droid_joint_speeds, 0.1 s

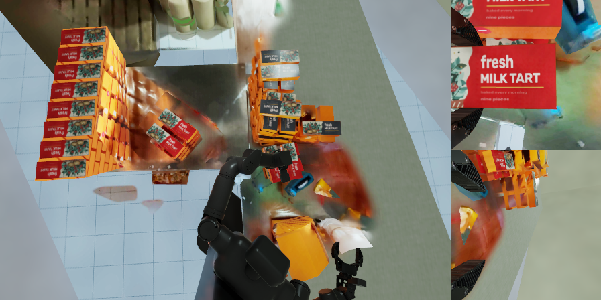R joints 33 -20 -43 -116 -30 16 49, 374 -434 352, 89 38 -24, 38 -92 -4, 105. L joints 88 160 49 -75 20 12 -48, 499 127 165, 1 0 -100, -80 60 -1, 87. Camera 182 285 1615, 12 10 -99, 64 -77 0

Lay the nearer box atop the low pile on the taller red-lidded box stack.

[0.00, 0.00, 0.00, 0.00, 0.00, 0.00, 0.00, 0.00, -0.15, -0.08, 0.00, -0.20, 0.04, 0.06, -0.06, 0.32]
